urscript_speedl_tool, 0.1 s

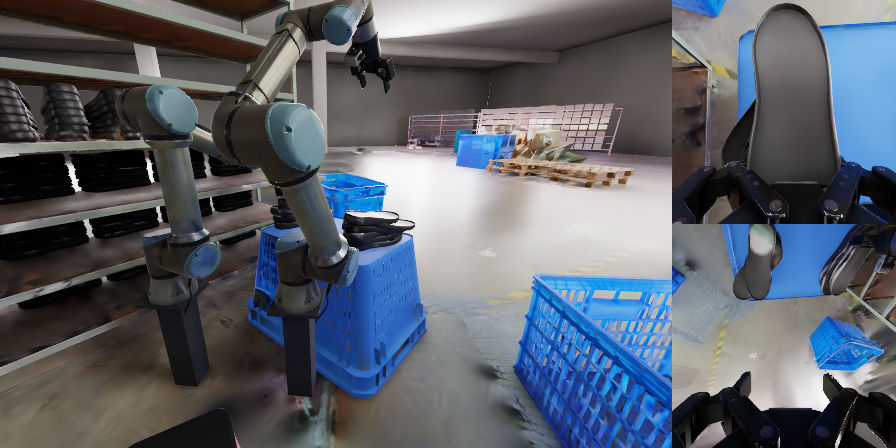R 134 -132 1029, 30 72 63, -77 -20 60, 88. L -212 336 1238, 16 97 17, 72 1 -70, 87. Camera 920, 0 32 95, 100 1 0

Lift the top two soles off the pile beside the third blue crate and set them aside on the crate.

speedl(in_tool([0.000, 0.000, 0.000, 0.00, 0.00, 0.00]), a=5) # right
rq_move(0) # right
speedl(in_tool([-0.004, 0.003, -0.020, 0.00, 0.00, 0.00]), a=5) # left
rq_move(61) # left
